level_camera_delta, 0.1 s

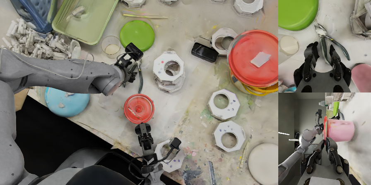R 12 1061 78, -21 0 98, 0 100 0, 5. L -34 1151 313, 35 86 37, 73 0 -68, 35. Camera 1167, 0 98 19, 100 0 0

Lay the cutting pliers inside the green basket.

R500500500500500500495 L500500500500500500465
